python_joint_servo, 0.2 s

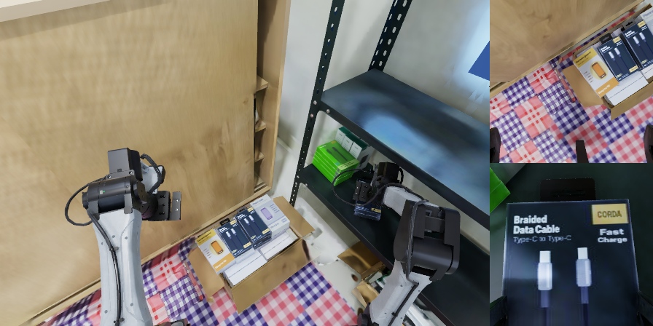R joints -19 110 70 -15 2 2, 449 -409 442, 53 -21 -82, -36 -93 1, 83. L joints 12 77 98 -85 6 11, 272 291 688, 44 -1 -90, 0 -100 1, 98. Camera -90 72 1264, 66 -1 -75, -4 -100 -2
right.servo_j([-0.327, 1.924, 1.218, -0.254, 0.030, 0.033])
right.gripper.move(0.083)
left.servo_j([0.213, 1.350, 1.709, -1.483, 0.102, 0.194])
left.gripper.move(0.098)

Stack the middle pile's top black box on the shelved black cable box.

right.servo_j([-0.327, 1.924, 1.217, -0.254, 0.030, 0.033])
right.gripper.move(0.043)
